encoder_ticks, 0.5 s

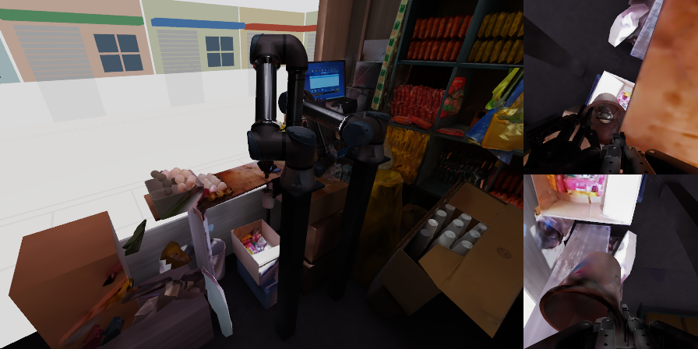R joints 100 -10 129 -220 -45 -81, 298 139 -64, 0 73 -69, -99 -7 -8, 10. L joints 55 -51 143 -182 -90 33, 362 147 41, 0 0 -100, 93 38 0, 1. Camera -638 843 717, 73 -48 -48, -55 -83 0
3188,1936,3518,-449,1538,1124,10,2669,1471,3681,-26,1029,2425,1

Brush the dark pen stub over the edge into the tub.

3166,1941,3543,-483,1504,1065,0,2669,1471,3680,-27,1029,2425,0
